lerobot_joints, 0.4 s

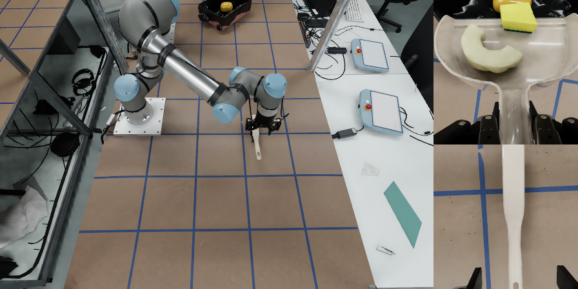R joints 60 -67 90 -113 -89 -119, 612 -575 157, 0 0 -100, 100 -2 0, 79. L joints -38 -102 -86 -84 86 133, 469 729 278, 0 -4 -100, -98 -18 1, 30. Camera 420 -1092 1007, 0 48 -88, 100 0 -1
{"right_j1.pos": 59.6, "right_j2.pos": -67.0, "right_j3.pos": 89.6, "right_j4.pos": -113.4, "right_j5.pos": -89.4, "right_j6.pos": -119.3, "right_grip.pos": 90, "left_j1.pos": -38.4, "left_j2.pos": -102.0, "left_j3.pos": -85.7, "left_j4.pos": -84.3, "left_j5.pos": 86.2, "left_j6.pos": 132.9, "left_grip.pos": 34}

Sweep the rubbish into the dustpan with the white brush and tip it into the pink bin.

{"right_j1.pos": 59.6, "right_j2.pos": -67.0, "right_j3.pos": 89.6, "right_j4.pos": -113.3, "right_j5.pos": -89.4, "right_j6.pos": -119.3, "right_grip.pos": 90, "left_j1.pos": -43.5, "left_j2.pos": -97.8, "left_j3.pos": -89.6, "left_j4.pos": -78.9, "left_j5.pos": 92.8, "left_j6.pos": 127.7, "left_grip.pos": 0}
